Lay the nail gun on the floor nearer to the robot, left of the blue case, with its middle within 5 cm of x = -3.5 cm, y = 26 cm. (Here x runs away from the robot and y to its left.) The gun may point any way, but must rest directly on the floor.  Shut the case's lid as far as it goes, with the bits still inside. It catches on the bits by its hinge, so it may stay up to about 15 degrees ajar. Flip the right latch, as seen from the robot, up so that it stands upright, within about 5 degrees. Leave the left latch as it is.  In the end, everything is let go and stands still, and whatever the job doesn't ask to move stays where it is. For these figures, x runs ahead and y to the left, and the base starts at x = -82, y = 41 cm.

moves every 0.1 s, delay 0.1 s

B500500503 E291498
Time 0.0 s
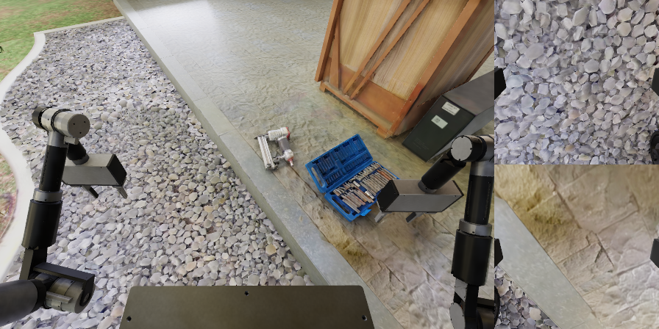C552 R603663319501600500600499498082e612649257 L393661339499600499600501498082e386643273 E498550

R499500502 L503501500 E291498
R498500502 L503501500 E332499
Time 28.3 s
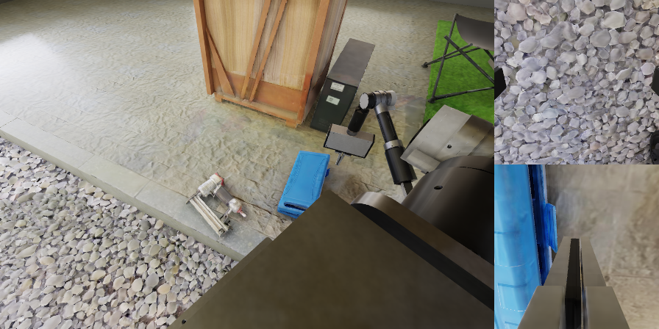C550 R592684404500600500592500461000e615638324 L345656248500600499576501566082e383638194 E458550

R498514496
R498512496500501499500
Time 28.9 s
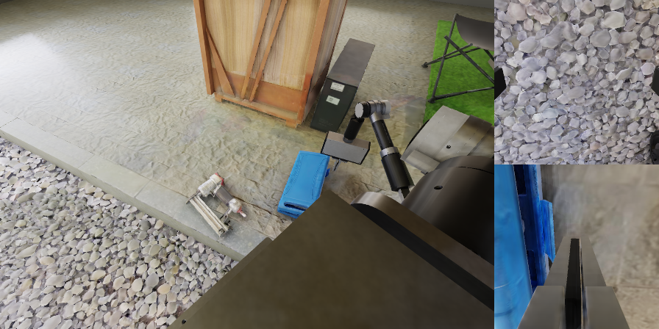C550 R591691403500600500592500461000e613640320 L345656248500600499576501566082e383638194 E458550

R499514500
R500510500
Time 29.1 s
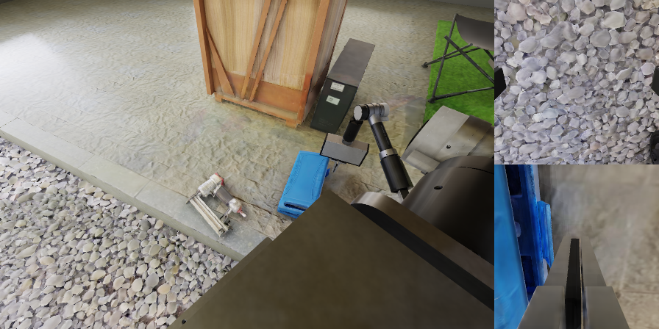C550 R590694403500600500592500461000e613641319 L345656248500600499576501566082e383638194 E458550

R498506500
R497506501
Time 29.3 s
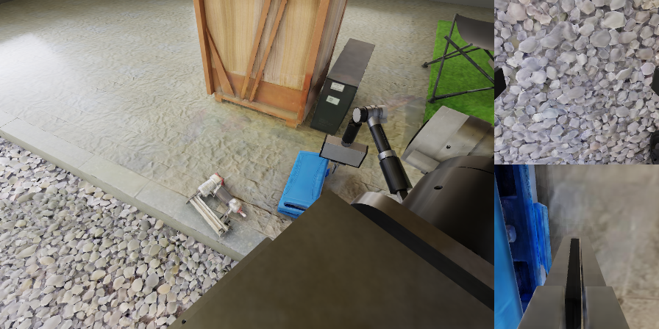C550 R590696403500600500592500460000e612641319 L345656248500600499576501566082e383638194 E458550

R495504502
R495502502
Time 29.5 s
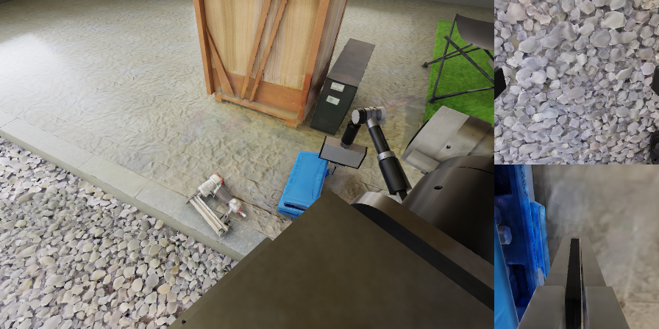C550 R590698403501600500592499461000e612641319 L345656248500600499576501566082e383638194 E458550

R494501502
R493500502
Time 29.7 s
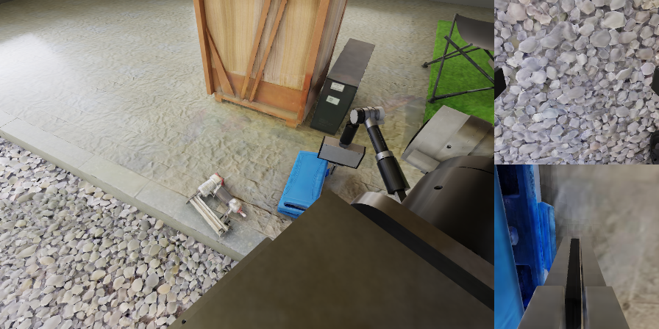C550 R589698403501600500592499461000e611641319 L345656248500600499576501566082e383638194 E458550

R493500503
R493500503
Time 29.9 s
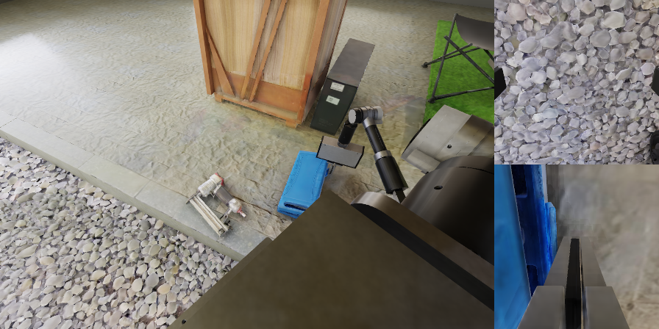C550 R588698404501600500592499461000e610641320 L345656248500600499576501566082e383638194 E458550

R496500501
hold
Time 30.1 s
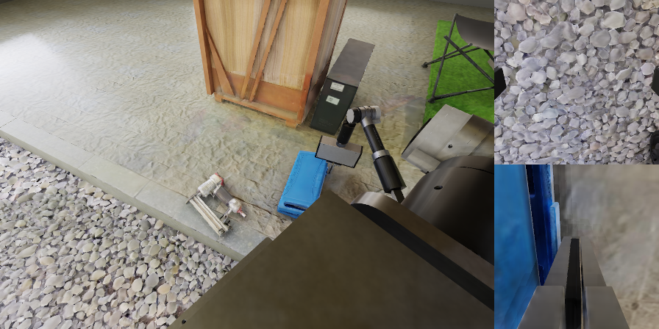C550 R587698404501600500592499461000e610642321 L345656248500600499576501565082e383638194 E458550

R503497499
R506493498
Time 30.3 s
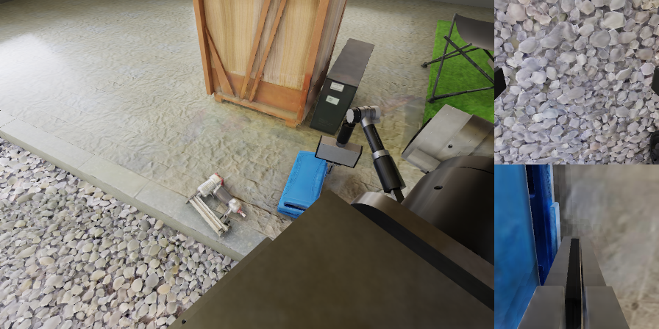C550 R587698404501600500592499461000e610642321 L345656248500600499576501566082e383638194 E458550

R504489499
R501487499
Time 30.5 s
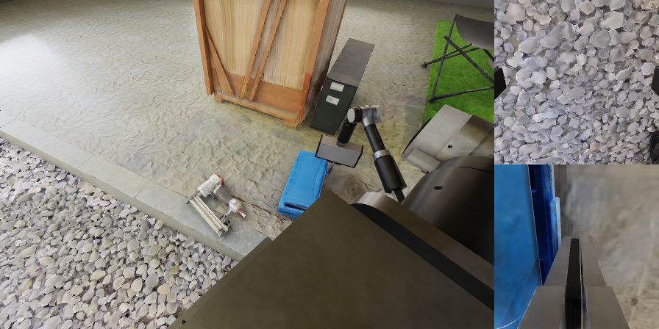C550 R587696403500600499592499461000e610641321 L345656248500600499576501566082e383638194 E458550

R501486500
R501488501
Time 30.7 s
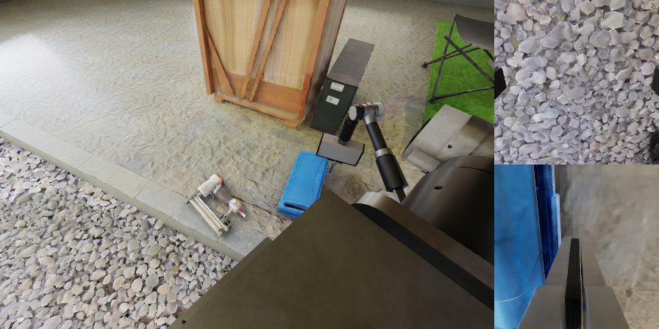C550 R587694403500600499592499461000e611641321 L345656248500600499576501566082e383638194 E458550

R500488501501500500514
R499486501501500500506
